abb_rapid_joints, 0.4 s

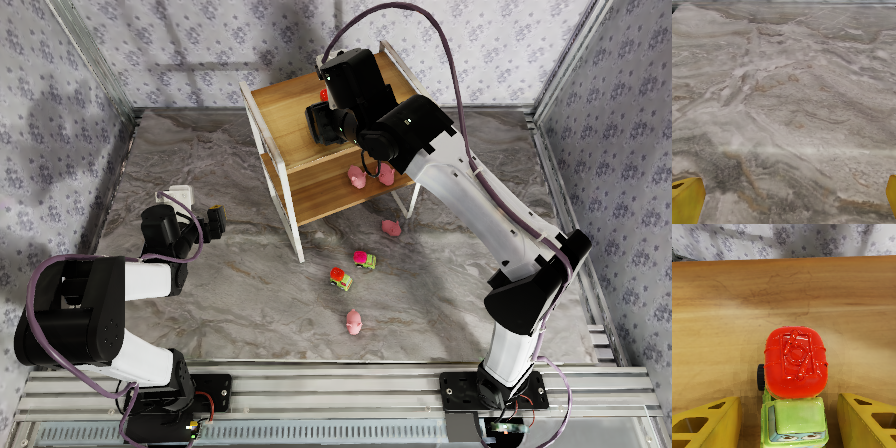R joints 43 105 119 -50 16 10, 401 2 346, 76 31 -57, 39 -92 1, 46. L joints 1 88 22 40 2 -1, 380 321 69, 89 3 -45, 4 -100 2, 93. Camera -112 -4 852, 50 0 -86, -1 -100 -1
T_ROB_R: MoveAbsJ [42.8,105.4,119.4,-50.2,16.4,10.5], vmax, fine, tool0;
T_ROB_R: g_MoveTo 46.1;
T_ROB_L: MoveAbsJ [1.5,88.3,21.7,40.1,1.6,-0.6], vmax, fine, tool0;
T_ROB_L: g_MoveTo 93.0;

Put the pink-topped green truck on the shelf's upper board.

T_ROB_R: MoveAbsJ [47.7,89.7,107.0,-53.4,20.2,13.3], vmax, fine, tool0;
T_ROB_R: g_MoveTo 46.7;
